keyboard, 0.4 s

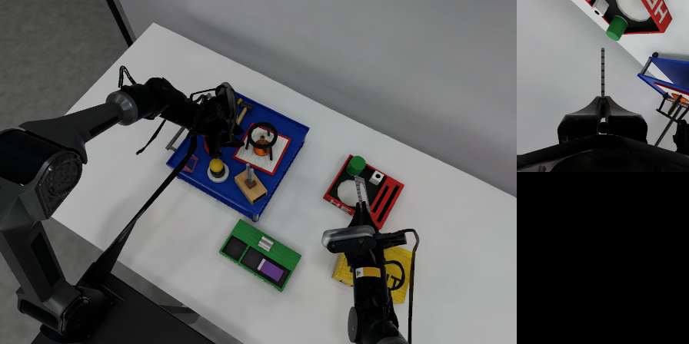R 212 644 195, 13 24 96, -86 50 -1, 4. L -46 675 378, 66 75 5, -7 0 100, 26. Camera 835, 0 92 39, 100 0 0

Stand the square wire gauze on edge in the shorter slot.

R> d33 f19 w15 i1 e13 j10 x4 L> x1
